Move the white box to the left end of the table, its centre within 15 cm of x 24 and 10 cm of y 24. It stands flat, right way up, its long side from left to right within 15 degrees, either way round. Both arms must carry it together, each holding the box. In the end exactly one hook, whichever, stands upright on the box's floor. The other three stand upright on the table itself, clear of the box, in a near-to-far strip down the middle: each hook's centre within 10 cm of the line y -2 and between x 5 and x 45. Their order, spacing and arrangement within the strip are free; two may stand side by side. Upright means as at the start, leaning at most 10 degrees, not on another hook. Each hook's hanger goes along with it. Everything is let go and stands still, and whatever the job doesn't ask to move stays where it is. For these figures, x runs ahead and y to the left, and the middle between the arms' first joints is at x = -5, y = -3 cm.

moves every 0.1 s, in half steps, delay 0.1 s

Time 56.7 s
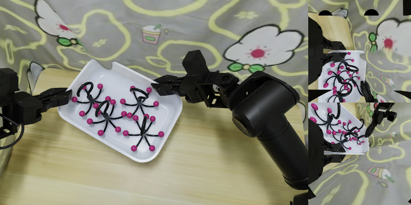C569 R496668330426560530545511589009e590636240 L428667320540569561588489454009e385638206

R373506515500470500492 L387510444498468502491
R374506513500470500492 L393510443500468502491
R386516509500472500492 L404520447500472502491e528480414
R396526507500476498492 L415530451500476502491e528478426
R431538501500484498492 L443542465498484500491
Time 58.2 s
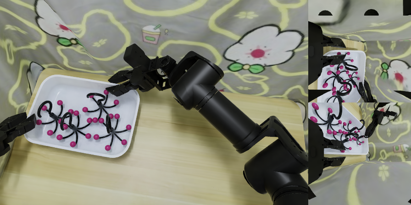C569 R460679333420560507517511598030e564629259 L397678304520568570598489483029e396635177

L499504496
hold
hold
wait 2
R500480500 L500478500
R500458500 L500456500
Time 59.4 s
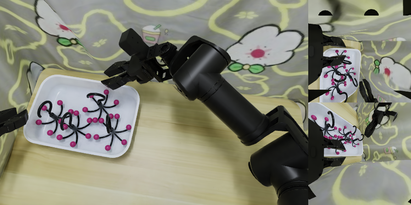C569 R459662332420560506516512598033e566624263 L399661302521570569598488483035e392635183

R489408473509494494507 L531402515510520509505e445462534
R472446442511486492507 L551444516512532508506e452436490
R459478424515482491505 L553488515512536512500
R466532431511484494500 L561542502507532507500
R478562451508490497500 L553566499505526505500
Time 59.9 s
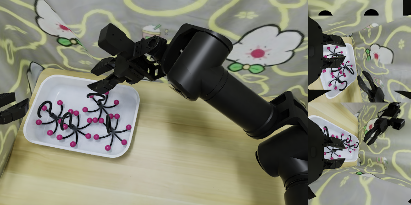C569 R453648321423563504507502600043e568618266 L409647307531565570592498460043e383627187

R496574476 L532572495500514500500
R498560488e507512491 L515562493498506498500
R504546499e507504495 L503550495
R506542501 L504542497
R504524501 L504524497
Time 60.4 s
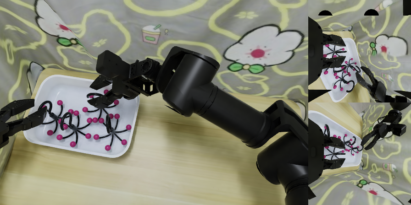C569 R451661317423564503504500600044e569622263 L414661307536564568588501452043e384625181

R502512500 L502508498
hold
hold
hold
R504504501500500500460 L498500500500500500460
R504504501500500500460 L498502498500500500460
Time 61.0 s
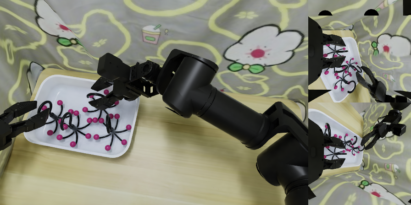C569 R451663317423564503504500600039e569623263 L414663306537564567588500452039e384625181

R504504499500500498465 L500502498500500500466
R502502500500500498485 L500502498500500500485
R502502498500500500493 L500502500500500500492
R502502498500500500493 L500502500500500500492
R502486498500500500493 L500486500500500500492
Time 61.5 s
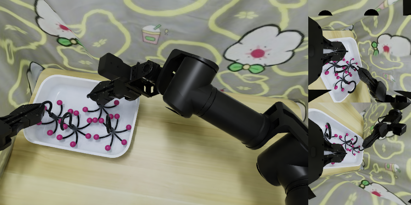C569 R452664317424564503504500600008e569623263 L414663306537564567588500452008e384625180

R502470500 L500470500
R500450502 L502452502
R499440504 L503442504
R496446503e503468516 L501448504
R496454501e503470516 L499456506
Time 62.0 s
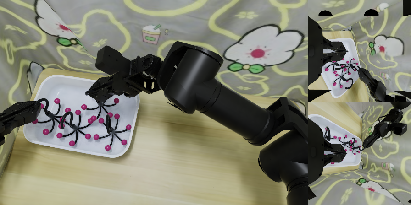C569 R452656316424565503505501600008e570620264 L414656306537565567588499452008e383624182

R501476504 L501476504
R500490502 L501488504
R500496502 L500496502
R500496502 L500496502
R500496502
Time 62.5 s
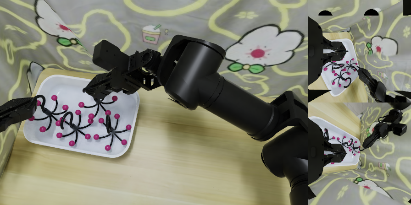C569 R452652317424565503504500600008e570616266 L414652306537564567588500452008e382624184

R500496502
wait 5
R500486498 L500476500
R500472498 L500452500
R500454502 L496422503
R498444502 L496408503
R513438504500502500492 L495400507
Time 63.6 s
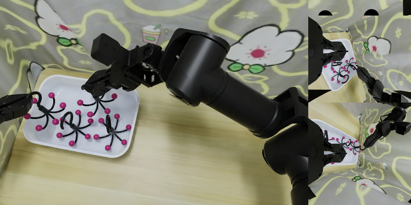C569 R452646317424565503505500600008e571614267 L415641305538565566587498452008e379624190

R527438504500506500492 L493400507
R554458509502514500492 L521410494504510499492e462446537
R571476512502518500492e554500485 L550422483504522499492e464430514
R581496511498518500492e561508476 L577466465500534502492
R583500512500518500492 L596490457500540502492
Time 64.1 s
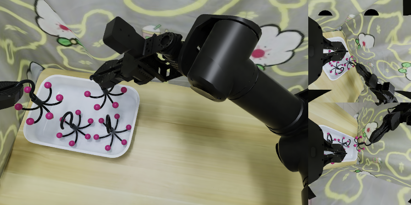C569 R463635318424565511514500599008e578611266 L423620302545564562581500442008e371615201

R585504510500520500492 L613504451498544500492
R583504510500520500492 L615502450500546500492e486466513
R583504510500520500492 L613508451500546500492e485464517
R583504510498520500492 L611518447498546500492
R585506510498520500492 L611524447496546501492
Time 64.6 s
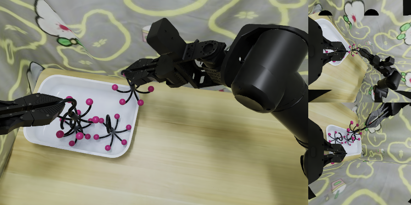C569 R484635321427565524531500595008e591615258 L450620291565564541553501415008e368609206

R585506510500520500492 L611528447498546500492
R583512508500520500492 L609534447498546500492
R581516509500520500492e551500455 L610540445496546501492
R566538507498516500492e547502454 L606544446496544501492
R554552507500512498492 L604546446496542501492
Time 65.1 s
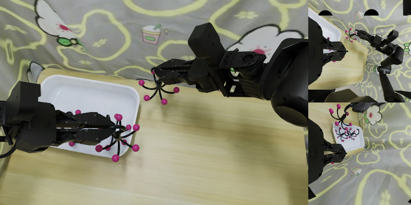C569 R504637324432564536547500588008e602617248 L479627278576564513515502401008e365598224

R530570499498506498492 L597554451496540501492
R513572496 L590562454496538501492
R503576493 L563580467494528501492
R501574494 L539594477494518501492
R501566494 L516600487494506501492
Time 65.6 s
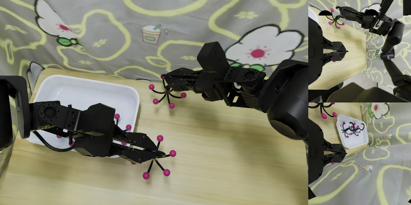C569 R510651325434564539550499586008e607621240 L500641269576564489484502401008e372584251

R501556494 L503600491e520512533
R501542496 L497580496e514510524
R501532496 L495564497
R502526498 L498544498
R502524498 L498536498
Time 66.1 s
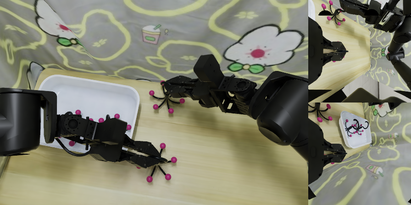C569 R510661325434564539550500586008e607624237 L502660268576564486482500402008e376586259

R499518496498500500524 L498522500498500500524
R499512496498500500524e495512495 L498512500500500500524
R502508498500500500521 L498506500500500500521
R500506498500500500509 L498504498498500500509
R497504496
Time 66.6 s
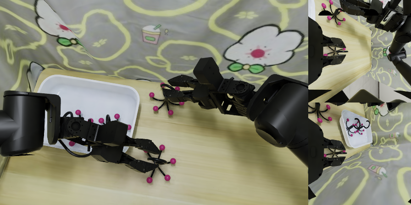C569 R510664325434564539550500586030e607625236 L502663268576564486482500402030e377587260

R500504498
R500504498
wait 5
R500478500 L500476500
R500454500 L500450500
R505420507502502500510 L495420509504492501510
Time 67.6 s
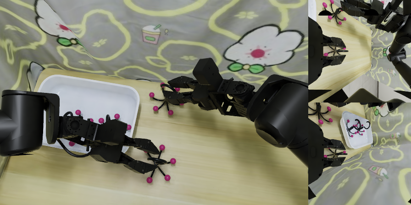C569 R510663324434565537550501587031e607625236 L501661267575564485482498402031e376587258

R513406508502504498510 L490408514505486503510
R546410508499512494512 L477430522505472507511
R574424506499518492508 L465460532506460509506
R603450507496524488506 L459482531504458512506
R616470505494526487500 L459490533504456512500
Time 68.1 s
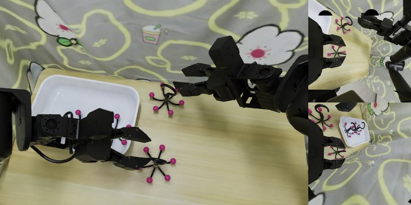C569 R521646323441570541558501582044e609618240 L495647272572569503507498400044e370586246

R622480504492528487500 L457494534502456512505
R622482504490528488500e535456482 L457496532500456510500
R616484503490526489500e537448482 L457496534500456510500
R616486505490526488500 L457498532498456512500
R587490502492520491500 L455496532496454511505
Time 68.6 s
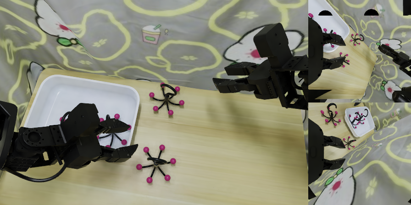C569 R550642323459579545575501566046e616610236 L484647280558576529547499412049e367589239

R561488504495514495500e524460484 L455496534496454511500
R533494503498508498500e524460484 L455496536495454509506
R519496503 L455500534493456509500
R504500499 L456504530491456508500
L456508530491456506500
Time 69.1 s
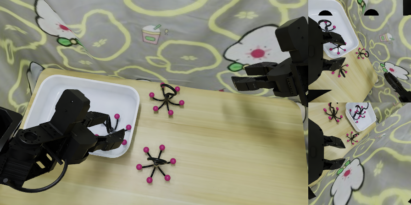C569 R560641323465582545580501560046e620603233 L472647289535583544579500438055e367589239

Re512468490 L462532525491462506500
Re516462487 L467554520491466506500
R506498501 L481566505492480503500
L493566497496494501500
L499556492
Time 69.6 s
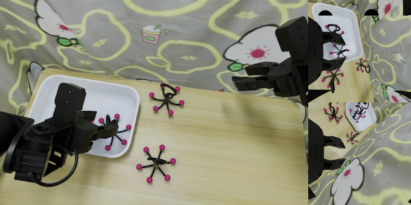C569 R560641323466582545580500560046e621600232 L465656295519586547592500462055e368589241

Re512468490 L499548492
Re511470490 L499526496
R506500497 L499510496
R498500498
hold
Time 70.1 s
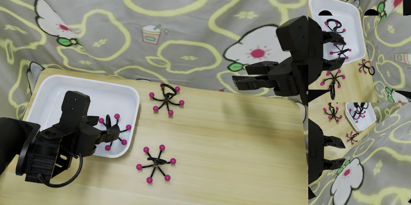C569 R560641323466582546580500560046e622597231 L465664294519587546593500462055e368591242

hold
hold
hold
hold
hold
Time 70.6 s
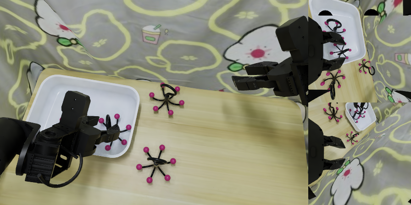C569 R560641323466582546580500560046e623596231 L465664294519587546592500462055e368591242

hold
L502502498500500500460
L502502498500500500460
L501502496500500500460
L502502498500500500471
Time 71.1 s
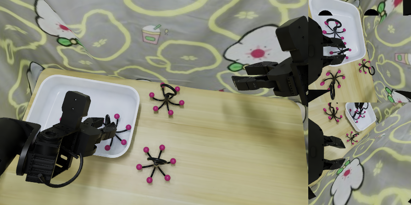C569 R560641323466582546580501560046e623596231 L465664294519587546593499462023e368591242

L500502498500500502482
L500502498500500502492
L500502498500500500492
L500502498500502500492
L500486498
